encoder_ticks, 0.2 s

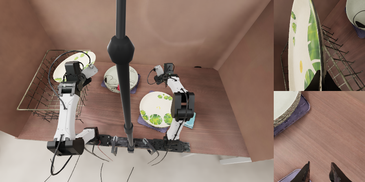R joints 5 105 79 -25 -17 -27, 480 -155 153, 57 34 -75, 58 -81 7, 21. L joints 6 61 77 -50 -6 59, 311 314 356, 80 22 -56, -36 -58 -73, 4. Camera -180 -30 964, 54 2 -84, 8 -100 2
2110,3248,2951,1766,1854,1742,21,2116,2747,2922,1481,1979,2714,4

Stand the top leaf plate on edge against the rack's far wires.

2196,3373,3086,1782,1937,1801,20,2110,2810,2958,1443,1818,2564,0
